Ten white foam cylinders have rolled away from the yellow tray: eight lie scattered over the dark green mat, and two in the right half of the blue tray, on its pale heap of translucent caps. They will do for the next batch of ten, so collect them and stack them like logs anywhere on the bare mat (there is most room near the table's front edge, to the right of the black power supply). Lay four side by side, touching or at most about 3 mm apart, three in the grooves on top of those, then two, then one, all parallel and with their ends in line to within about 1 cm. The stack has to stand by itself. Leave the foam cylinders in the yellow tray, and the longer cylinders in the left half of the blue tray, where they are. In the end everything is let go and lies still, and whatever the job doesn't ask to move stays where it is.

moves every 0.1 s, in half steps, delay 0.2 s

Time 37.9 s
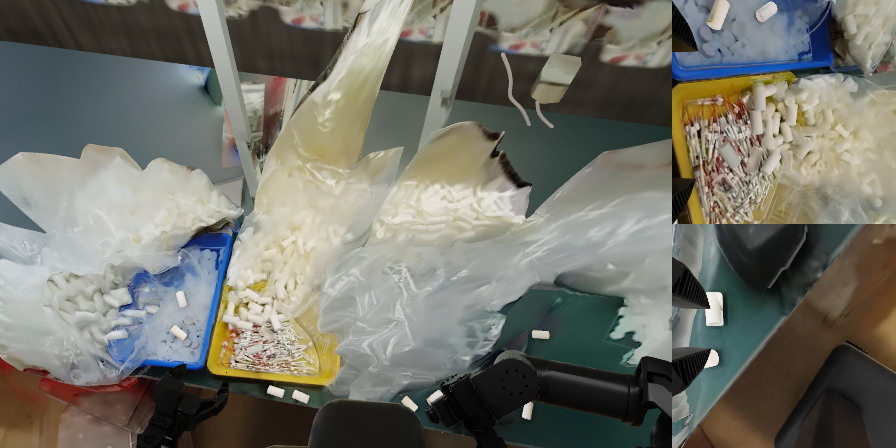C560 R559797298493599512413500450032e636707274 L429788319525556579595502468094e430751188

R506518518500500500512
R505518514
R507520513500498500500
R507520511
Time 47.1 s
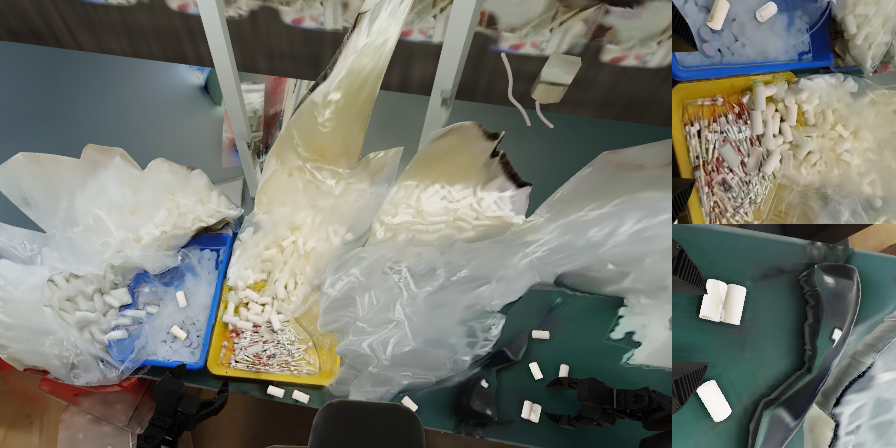C560 R627807306453588510513496599055e635724223 L429788319525556579595502468094e430751188

R513488573495454468500e521458612
R508490560495464474500e509468592
R506492538498478484500e503480556
R503496514499492494500e500494522
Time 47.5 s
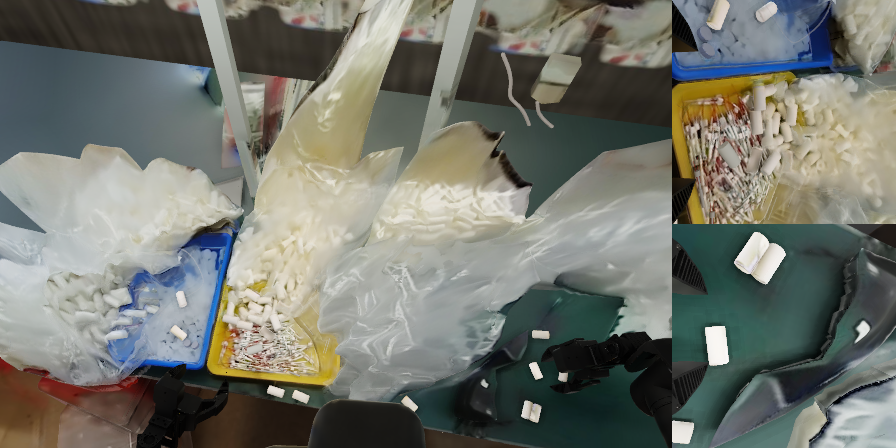C560 R630805319471596496483499599055e641717242 L429788319525556579595502468094e430751188

hold
hold
hold
hold
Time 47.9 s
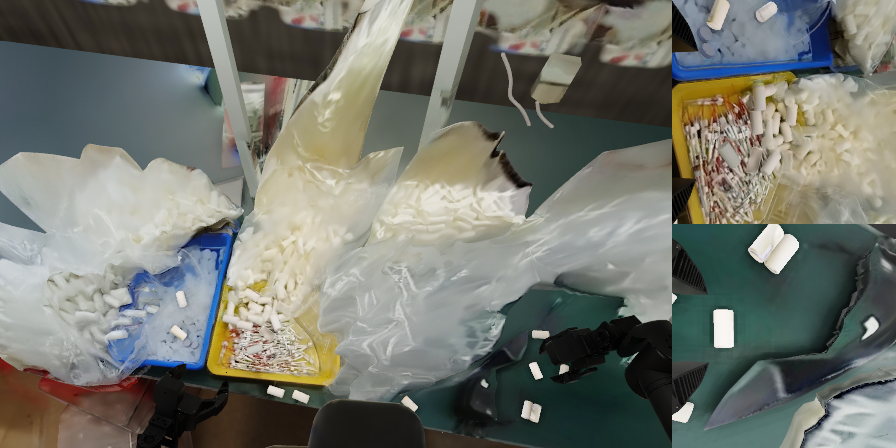C560 R630804323476597494477500597055e641715248 L429788319525556579595502468094e430751188

R496508498500500498492
R492516499500500500492
R486520497500498502493
R488522497
R490522497
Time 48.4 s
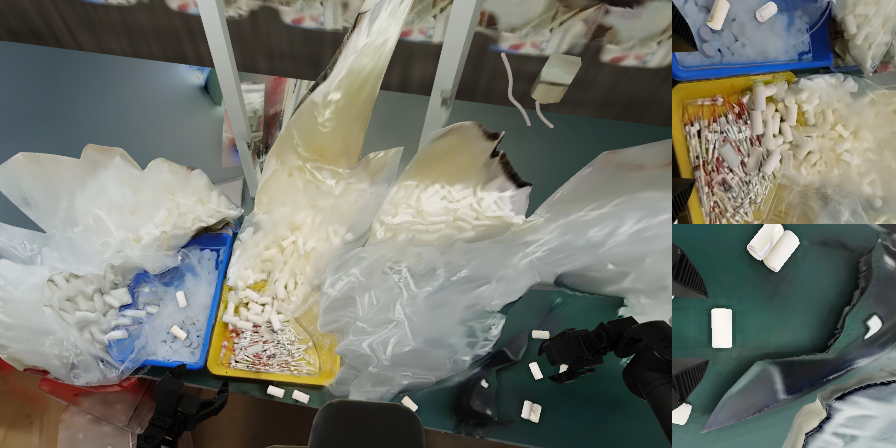C560 R629806322476597494477500597049e641715248 L429788319525556579595502468094e430751188

R492522497
R494522497
R494522497
R496520496
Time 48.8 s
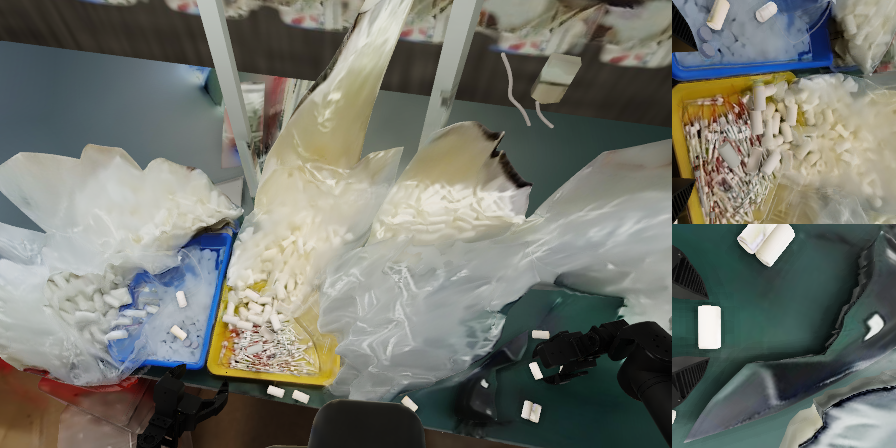C560 R628810322476597494477500597047e641714250 L429788319525556579595502468094e430751188

R498516496
R500508498500500500484
R500502500500500500484
R500500500500500500488
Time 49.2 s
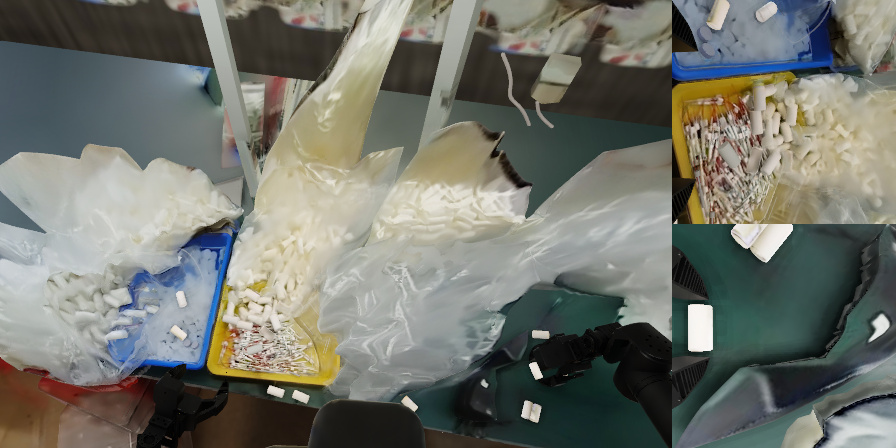C560 R627814322476597494476500597046e641714251 L429788319525556579595502468094e430751188

hold
R500494502
R502488502
R502482504
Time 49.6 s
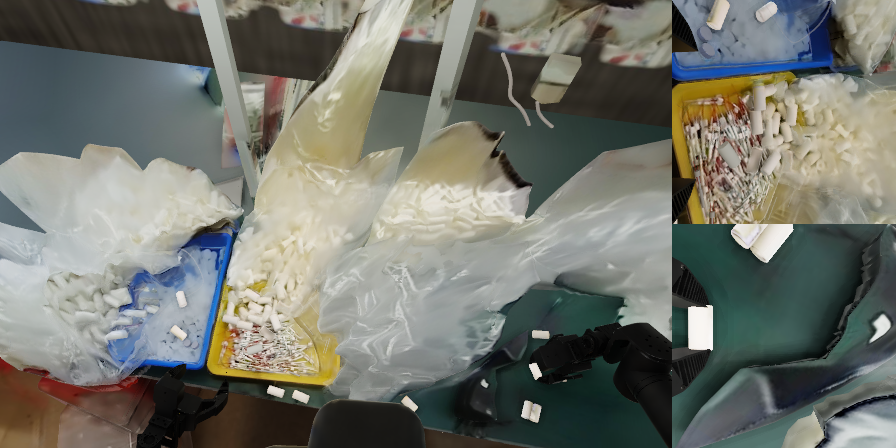C560 R627814321476597494476500597033e641714251 L429788319525556579595502468094e430751188

R502480504
R500478504
R500478504
R498478504
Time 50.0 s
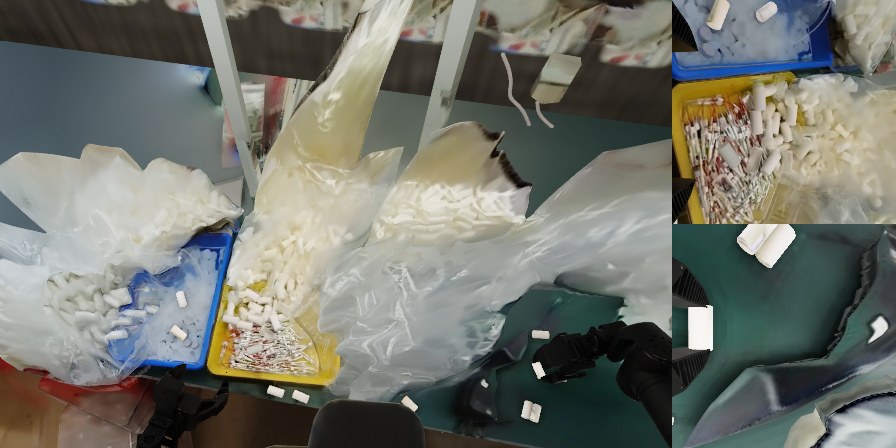C560 R628811321476597494477501597032e641715249 L429788319525556579595502468094e430751188

R498478502
R496476502
R498476504
R498486504
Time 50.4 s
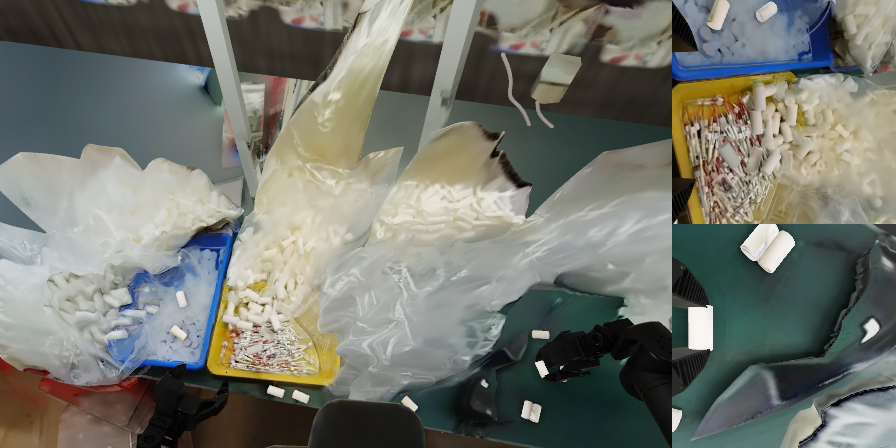C560 R628806321476597493477501597032e641715248 L429788319525556579595502468094e430751188

R498494504
R496498502
R496498502
hold
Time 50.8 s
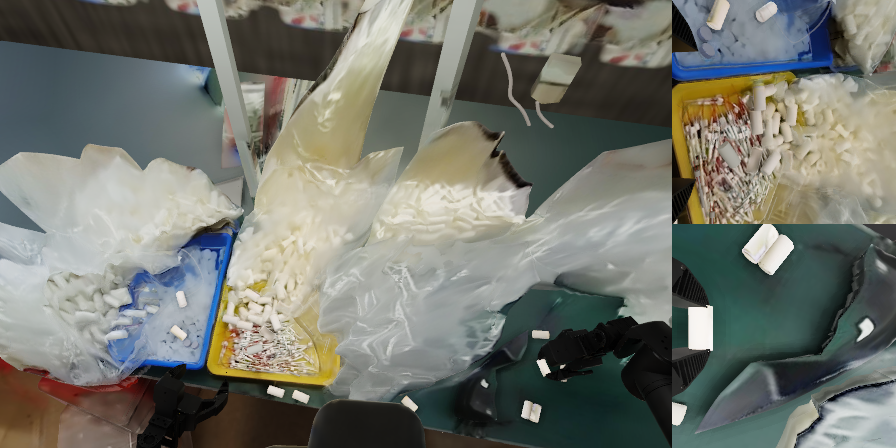C560 R628805322476597494477500597032e641715246 L429788319525556579595502468094e430751188

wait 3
R499500494502504500500e501504488
R500504476502516504500e498512460
R499510452501530510500e493522426
R498512434501542512500e484528399
R497506424501548514500e472530382
R496500418501550514500e460526377
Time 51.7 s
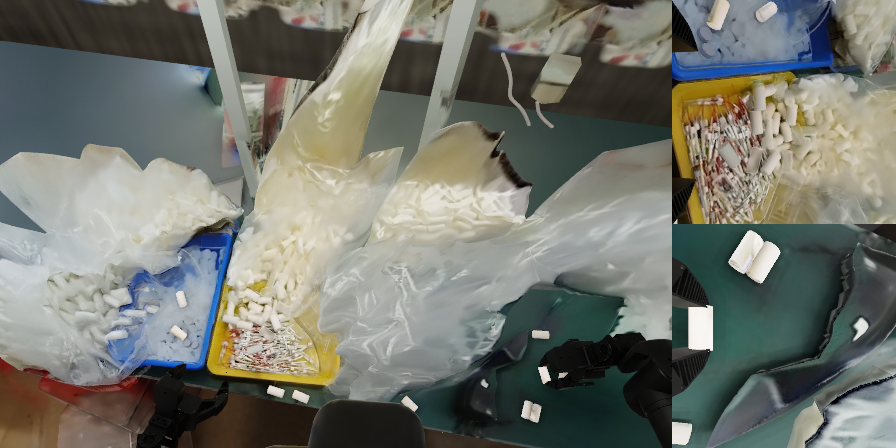C560 R628806316472596499492498600032e640718236 L429788319525556579595502468094e430751188

R496498418499550510500e450520380
R495494424499546508500e447514395
R494492440501536506500e452510418
R498494464500522502500e467504451
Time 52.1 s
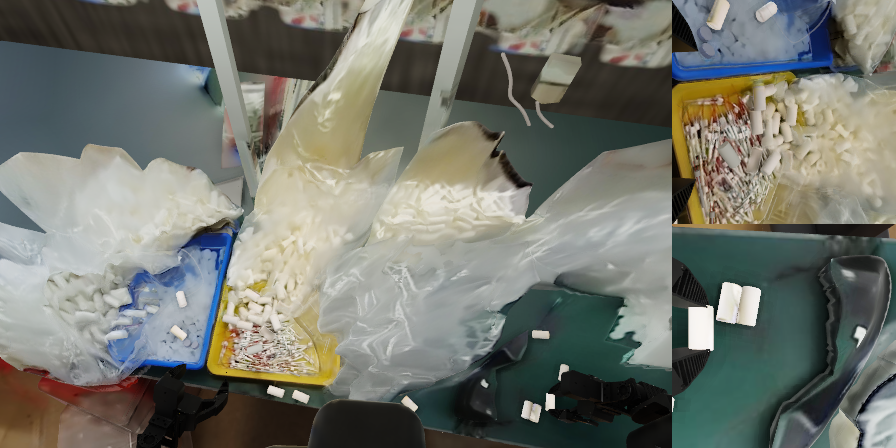C560 R628806298465593512532500595032e632723212 L429788319525556579595502468094e430751188

R499496486500508500500e488502481
hold
hold
hold
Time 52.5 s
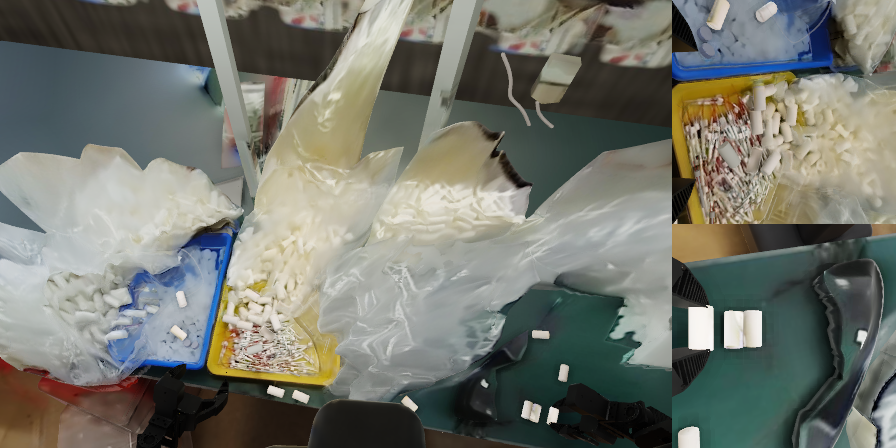C560 R628805293466593516541500591032e627724203 L429788319525556579595502468094e430751188

hold
R500508500
R498516500
R496522500
R496522500
R494520503
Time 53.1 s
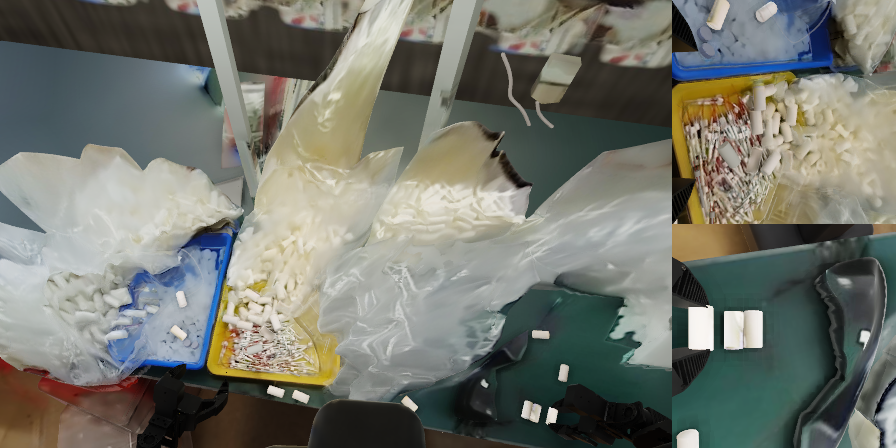C560 R628807293466593516541500591032e627724203 L429788319525556579595502468094e430751188

R494520503
R494520503
R494520503
R496512502
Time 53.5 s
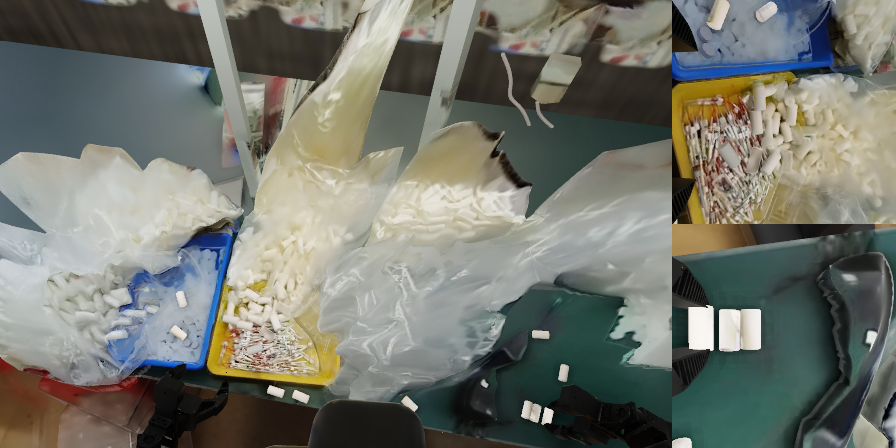C560 R627811294466593516541500591032e627725205 L429788319525556579595502468094e430751188

R496508502
R498510502
R498508500500500500518
R498504500500500500518
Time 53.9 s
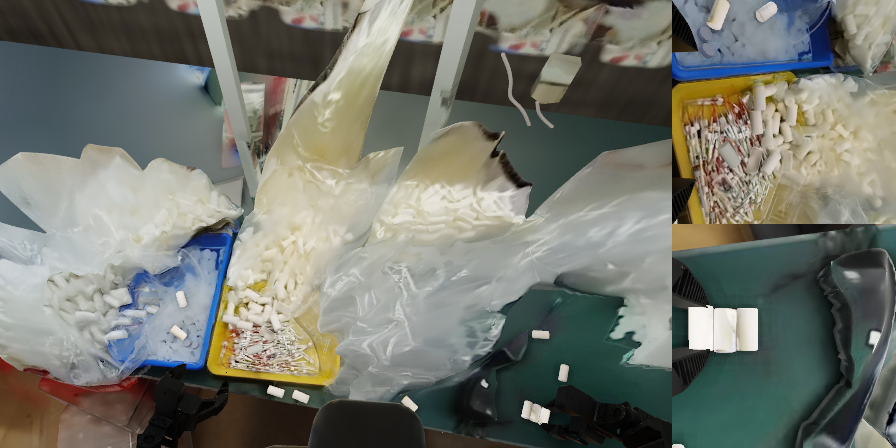C560 R626813294466593516541500591032e628725205 L429788319525556579595502468094e430751188

R498500502500500500514
R500500500500500500505
R500496500
R502492500
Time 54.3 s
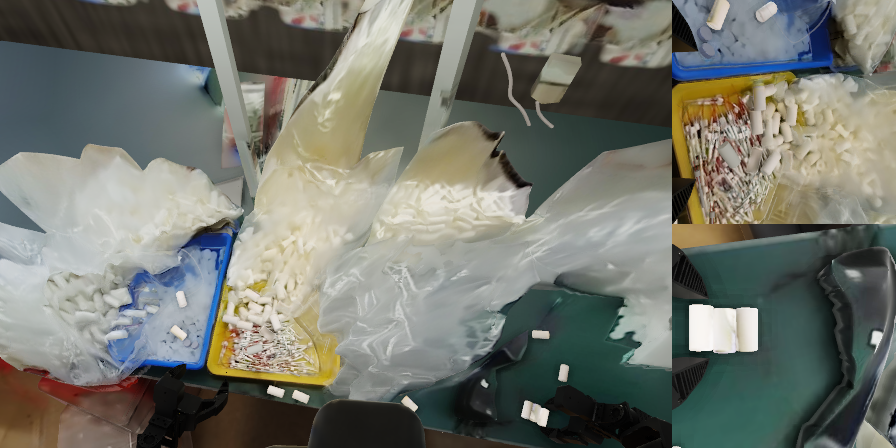C560 R626813294466593516541500591049e628725205 L429788319525556579595502468094e430751188

R504486500
R506484497
R506482497
R504482498
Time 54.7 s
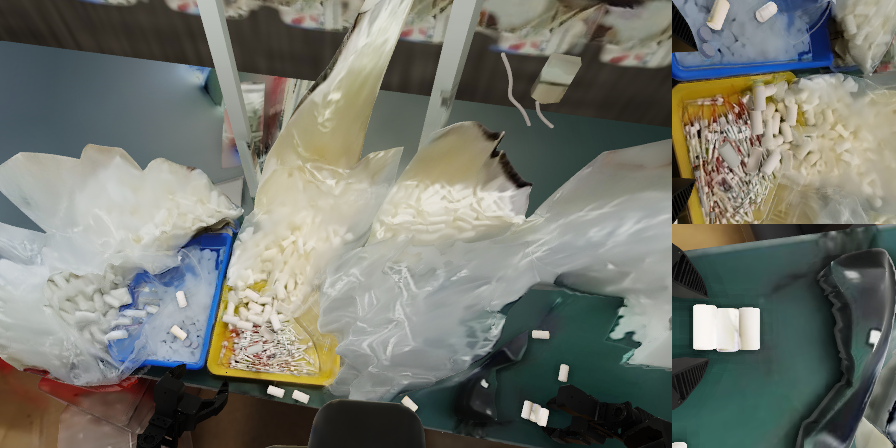C560 R626812294466593515541500591049e628725205 L429788319525556579595502468094e430751188

R502480500500500502507
R500480500500500502507
R500488500500498500505
hold
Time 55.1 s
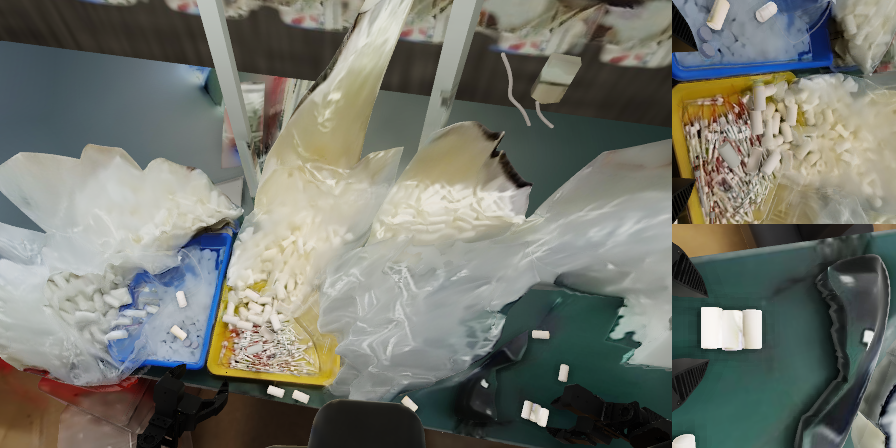C560 R627808293466593515541500591052e627725204 L429788319525556579595502468094e430751188

hold
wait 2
R507504511e507502511
R526510538498498496500e526504544
R549512570495498492500e544502580
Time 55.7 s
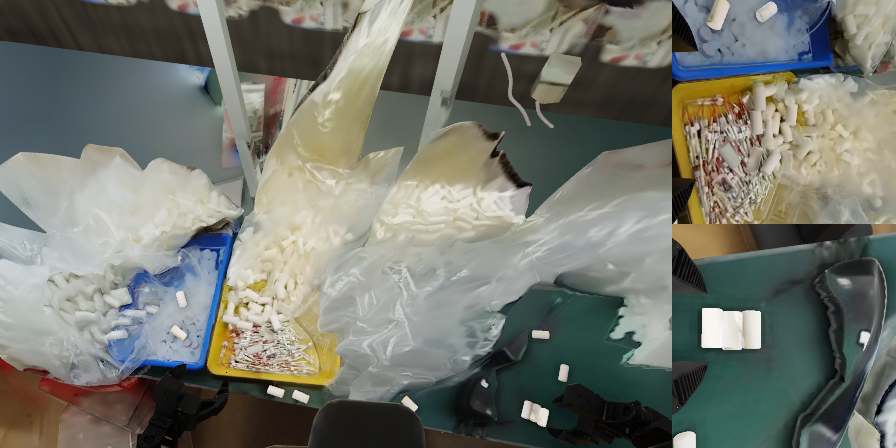C560 R627807294466593515541500591055e628724206 L429788319525556579595502468094e430751188

R567508594493498489500e553496607
R576498603494500484500e545488614
R569488592496500484500e534482599
R548488560497502490500e519484567
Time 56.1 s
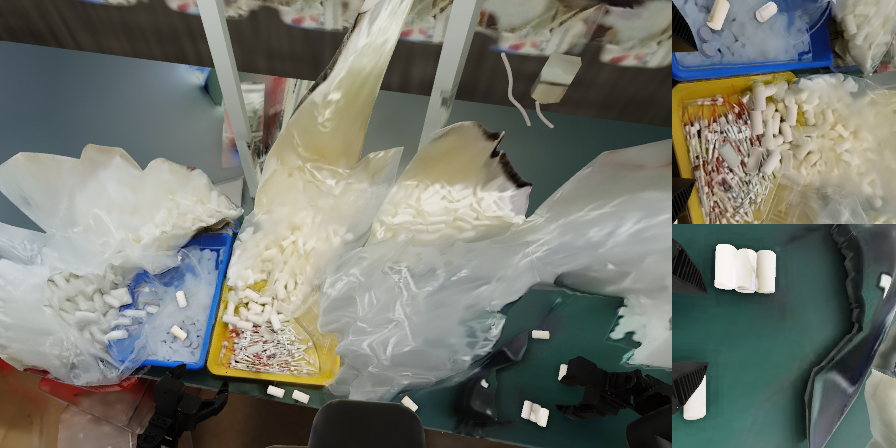C560 R638808309471595511538501592055e635724220 L429788319525556579595502468094e430751188

R522496524e507494527
R506502503
hold
hold
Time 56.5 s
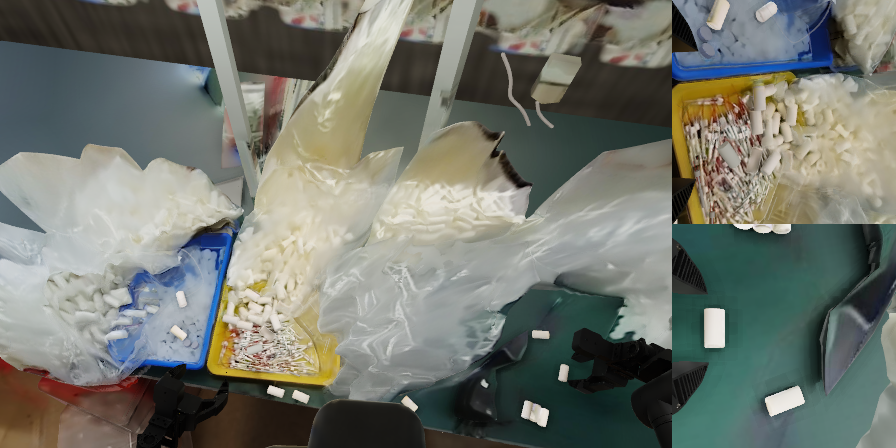C560 R645806319477597510539500592055e639721233 L429788319525556579595502468094e430751188

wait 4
R498508500500500500492
R496516502500500500492
R496522502500498498493
R496522502
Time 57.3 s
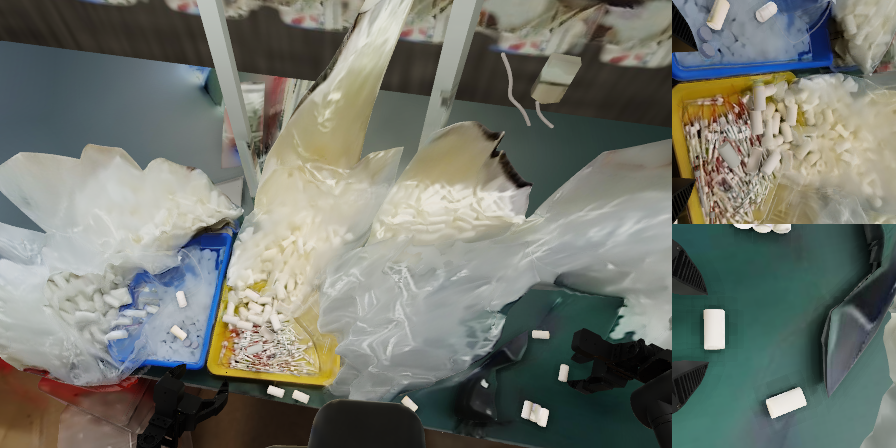C560 R645808319477597509539500592052e639721233 L429788319525556579595502468094e430751188

R494522503
R494520501
R496512500
R496510500
